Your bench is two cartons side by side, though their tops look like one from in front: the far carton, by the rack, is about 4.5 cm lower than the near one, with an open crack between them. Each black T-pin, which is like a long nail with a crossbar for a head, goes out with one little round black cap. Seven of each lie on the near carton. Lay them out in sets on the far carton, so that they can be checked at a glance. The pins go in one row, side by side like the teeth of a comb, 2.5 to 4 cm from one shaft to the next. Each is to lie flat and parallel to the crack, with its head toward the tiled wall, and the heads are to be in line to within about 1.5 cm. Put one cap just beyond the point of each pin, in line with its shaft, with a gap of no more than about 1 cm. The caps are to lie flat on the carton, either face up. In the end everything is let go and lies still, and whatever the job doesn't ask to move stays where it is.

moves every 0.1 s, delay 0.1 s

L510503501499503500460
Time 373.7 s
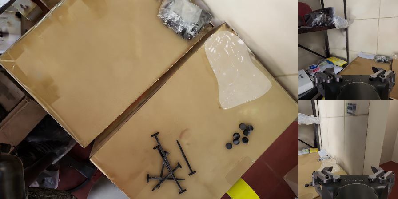C598 R621632206475525594597501526102e634642050 L455630210528524593595504470102e435640054

L521506502498505501460
L529508502495512502460e463474511
L531508502494519503460e446460519
L526511502492522505460
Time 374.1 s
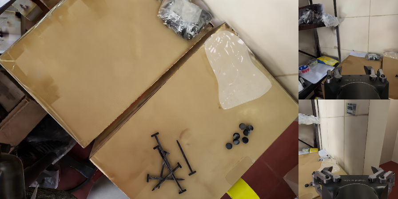C598 R621632206475525594597501526102e634642050 L465631210539529587591504458056e427635058

L523511502491522505464
L523509503492522505479e451451544
L523510503493523506491e454444549
L523513502493523507500
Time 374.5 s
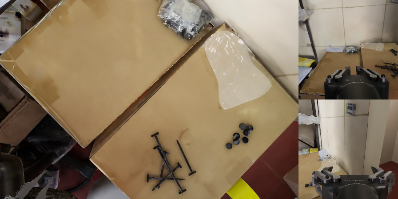C598 R621632206475525594597501526102e634642050 L476634210563540566571504430015e406617074

L522511503493523507500
L522510503494523508500
L521510504495523509500
L522511503496523509500
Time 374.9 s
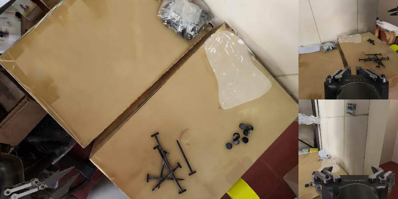C598 R621632206475525594597501526102e634642050 L488638210577552538542503410014e396592099

L521511504497522510500
L521513503497522510500
L522511502497523510500
L522510504499523510500
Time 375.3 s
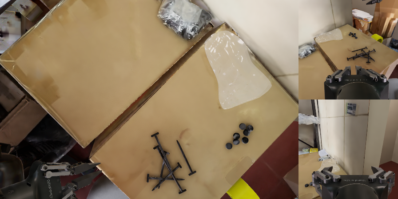C598 R621632206475525594597501526102e634642050 L498642210577563509509502400014e401563128

L523509505500523509500
L523509505501523509500
L524508506502523509500
L524507505503523509500
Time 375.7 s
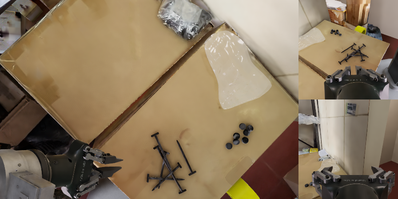C598 R621632206475525594597501526102e634642050 L508645211567573484475501403014e418552151

L525508505504523509500
L525508505504524509500
L526507505505524508500
L526507506506523507500
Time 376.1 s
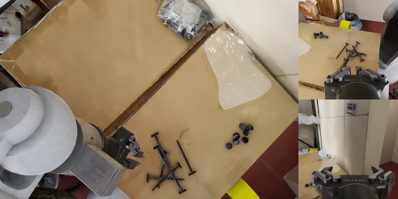C598 R621632206475525594597501526102e634642050 L518649211548581467443501418014e437549167

L525507505506523507500
L526507504506523507500
L527507504507523506500
L526507504506519504500e543498512
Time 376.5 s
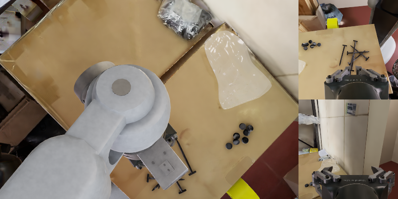C598 R621632206475525594597501526102e634642050 L528652212527588462419500442014e456548177

L526507504504514503500e536501509
L519506504503507502500
L516505503501503500500
L509503502
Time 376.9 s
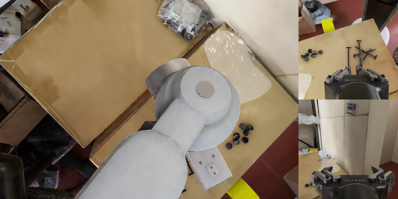C598 R621632206475525594597501526102e634642050 L538654214518591463410500456014e469549180

L504501501
hold
hold
hold
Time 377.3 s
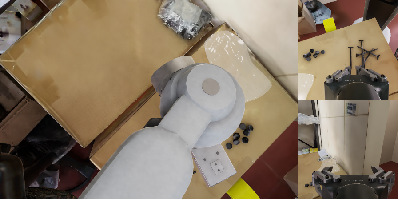C598 R621632206475525594597501526102e634642050 L539655214518591463410500457014e470550181

hold
L505509493
L508519487
L509527482
L508529481500501501500
L507524484
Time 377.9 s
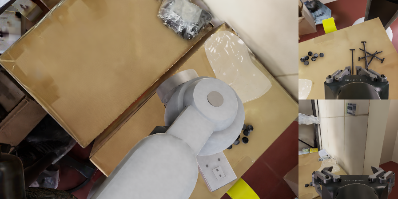C598 R621632206475525594597501526102e634642050 L542662210518591463410501457014e471551182

L505519487e497514504
L502514493e493515504
L503510494
L501506497
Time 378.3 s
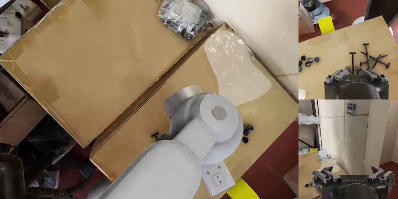C598 R621632206475525594597501526102e634642050 L544669205517591463409500457014e470555183

L501505498
L500505498
L500504498e495508502
L500504499e494510502
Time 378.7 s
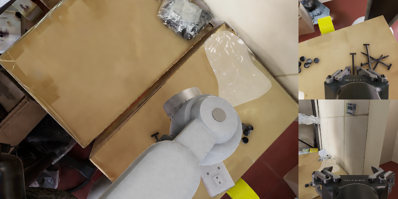C598 R621632206475525594597501526102e634642050 L545670205517591463409500458014e470556183

L500505498
L500505498
L500505498
L499505498500500500486
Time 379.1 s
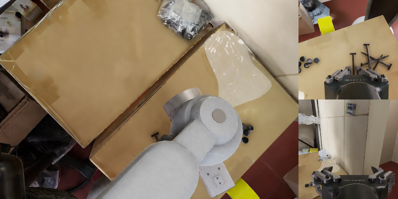C598 R621632206475525594597501526102e634642050 L545670205517591463409500458014e469558184

L499505498500500500486
L500504498500500500492
L499502499e499505501
hold
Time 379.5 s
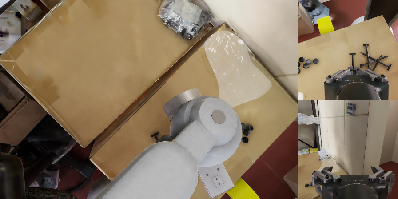C598 R621632206475525594597501526102e634642050 L544670204517592463409500458003e469558184

hold
L499498499
L499495499
L499485500
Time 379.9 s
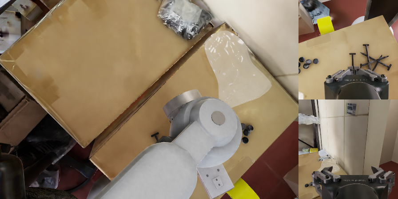C598 R621632206475525594597501526102e634642050 L544670204517591463409500458003e468558183

L500477502
L501476502
L500479501
L499487501
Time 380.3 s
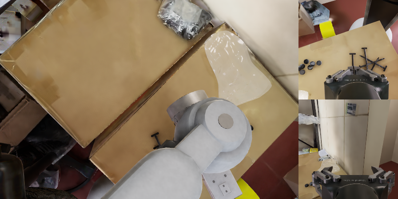C598 R621632206475525594597501526102e634642050 L544663204517591463409500458003e467555182

L500494501
L500499500
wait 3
L492499507500496500498
L485500514500493500498
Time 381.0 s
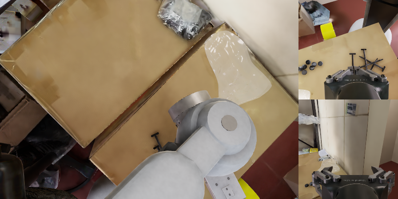C598 R621632206475525594597501526102e634642050 L544661204517591463410500457003e465554182

L479501520500483500498
L479501522499475500498
L475501523499470500498
L475501524500468500498
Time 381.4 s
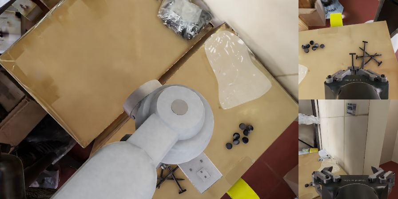C598 R621632206475525594597501526102e634642050 L536660212527591469425500434003e457554179

L474501524500467500498
L474501522500467499498
L474502522500467499498
L474502522500467500498
